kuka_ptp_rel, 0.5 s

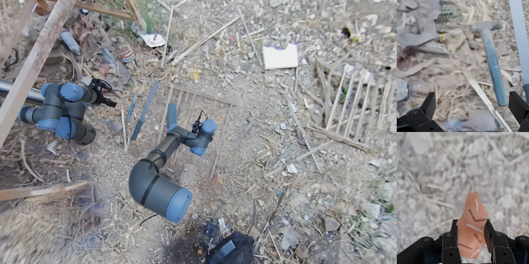R joints -84 -96 -132 -41 90 -95, 419 -399 26, 1 0 -100, 98 17 1, 33. L joints 26 -136 140 -99 -76 -69, 267 200 183, 26 2 -97, 8 -100 0, 88. Camera 187 -471 1294, 18 11 -98, 53 -85 0

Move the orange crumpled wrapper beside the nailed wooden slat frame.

R: PTP_REL {A1 0.23, A2 -0.05, A3 0.05, A4 -0.25, A5 -0.13, A6 0.36}
R: GRIP(48.8)
L: GRIP(87.3)
